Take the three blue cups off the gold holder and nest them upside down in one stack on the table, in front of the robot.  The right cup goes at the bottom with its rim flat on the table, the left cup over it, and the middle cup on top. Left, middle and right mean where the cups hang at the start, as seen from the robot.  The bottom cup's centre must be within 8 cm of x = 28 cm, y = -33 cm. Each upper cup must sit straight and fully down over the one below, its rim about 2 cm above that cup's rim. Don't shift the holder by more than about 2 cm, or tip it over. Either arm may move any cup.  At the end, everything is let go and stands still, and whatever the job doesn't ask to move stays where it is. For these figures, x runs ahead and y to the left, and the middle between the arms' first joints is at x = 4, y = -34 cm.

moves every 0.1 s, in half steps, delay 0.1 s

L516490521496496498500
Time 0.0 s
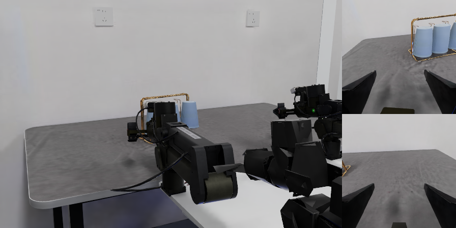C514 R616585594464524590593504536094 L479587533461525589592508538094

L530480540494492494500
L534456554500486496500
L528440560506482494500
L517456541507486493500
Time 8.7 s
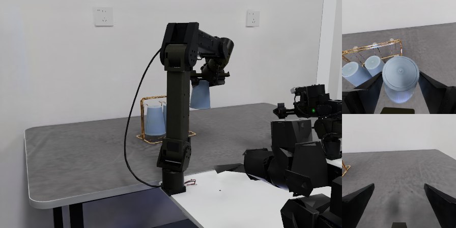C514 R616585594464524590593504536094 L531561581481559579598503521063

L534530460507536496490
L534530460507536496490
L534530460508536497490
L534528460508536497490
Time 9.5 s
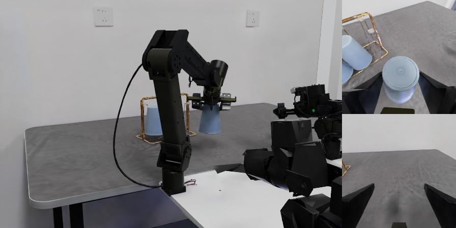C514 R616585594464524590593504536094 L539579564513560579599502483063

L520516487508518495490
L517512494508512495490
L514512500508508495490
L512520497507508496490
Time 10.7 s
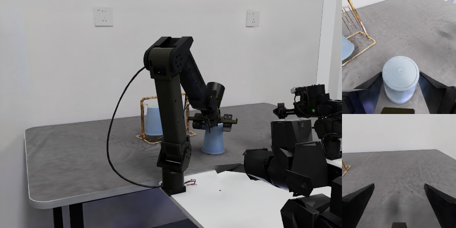C514 R616585594464524590593504536094 L542594560522558578596500473063

L505496504
L503496501
L504496500
L504496500
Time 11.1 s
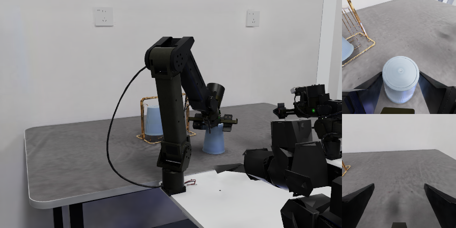C514 R616585594464524590593504536094 L542594560523557579596500472063

L503496501
L504496500
L504496500
L504496500
L504496500
L504496500
L503496501
L503496501
L503496501
L503496501
L503496501
L503496501
L501496502
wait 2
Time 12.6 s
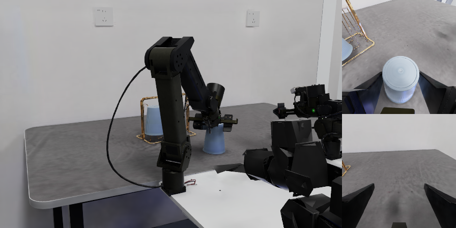C514 R616585594464524590593504536094 L543594560523557579596500471063

L501502502
L501506502
L500504500503498501516
L497504499500498500516
L497504499500498500512
hold
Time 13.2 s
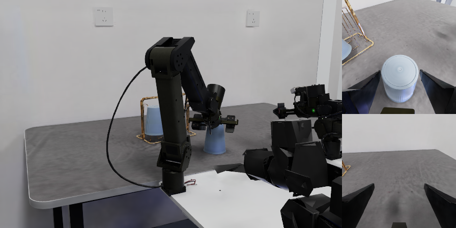C514 R616585594464524590593504536094 L543595560524557579596500471078

hold
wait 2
L497458502
L498416501
L477402508497490499500
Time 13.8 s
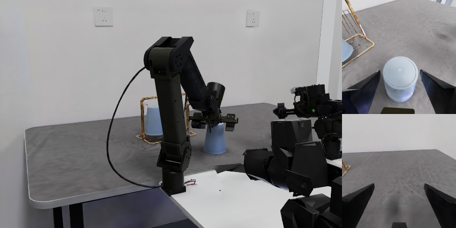C514 R616585594464524590593504536094 L543587561524555580596500472078

L452426507491482501500
L430468509488476503500
L425488512489472502500
L424500515490472499500
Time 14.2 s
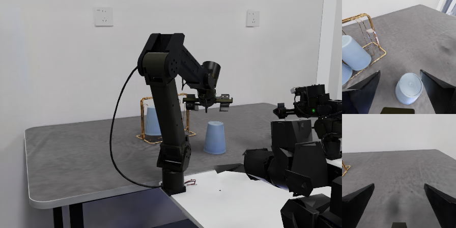C514 R616585594464524590593504536094 L531577564511559580599499487078

L425494516492472498500
L428494517492472498500
L430494516492472498500
L427496515492470498495
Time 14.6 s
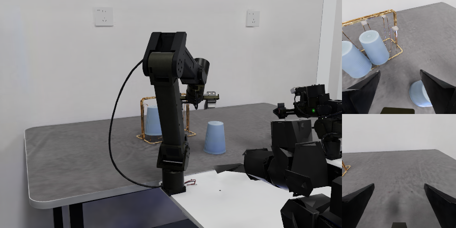C514 R616585594464524590593504536094 L519576567499562578600498503078

L425494516493470497495
L425494516493470497500
L425494516492472498500
L454496510494482499500
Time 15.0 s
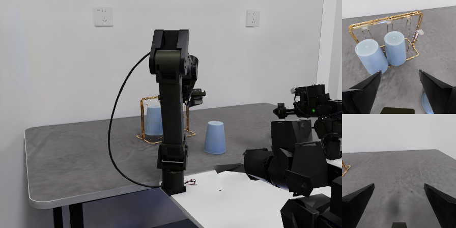C514 R616585594464524590593504536094 L505575570486565574598497521073

L460496508494484499500
L459496510494482499500
L454494510497482499500
L472498504497488499500
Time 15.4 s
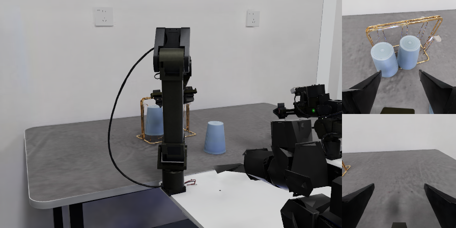C514 R616585594464524590593504536094 L497574572478567571595497532073

L476498503497490499500
L476496503497490499500
L474496504497490499500
L479496504497490499500
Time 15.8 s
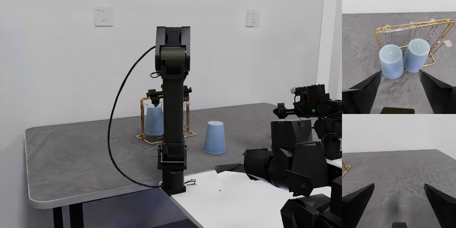C514 R616585594464524590593504536094 L493574573475568568593497537073

L481498503497492499500
L481498503497492499500
L481498503498492501500
L482498502498492501500
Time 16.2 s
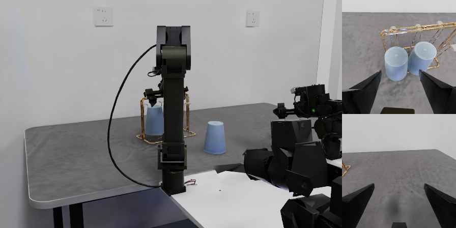C514 R616585594464524590593504536094 L490574574472569567592498540073

L488498500
L494496499
hold
hold
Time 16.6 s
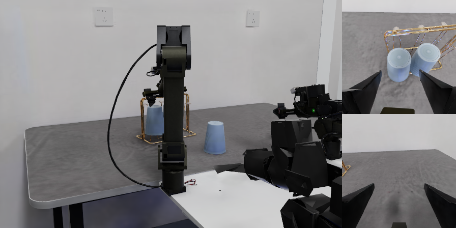C514 R616585594464524590593504536094 L489574574471569566591498542073

hold
hold
hold
hold
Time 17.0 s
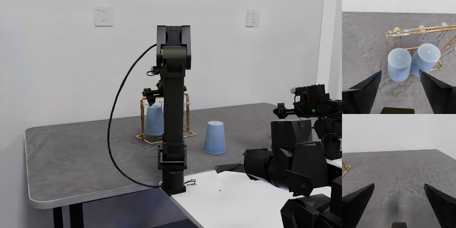C514 R616585594464524590593504536094 L489574574471569566591498542073

hold
L491514515
L484528531498502501500
L483532537
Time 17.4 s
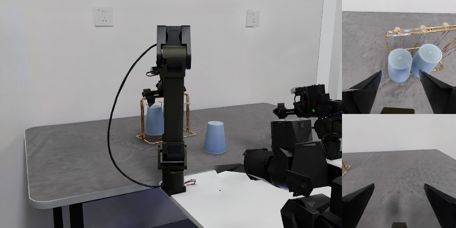C514 R616585594464524590593504536094 L487577576470570564590499544073

L489526535
L492518529
L496510519
L498508515
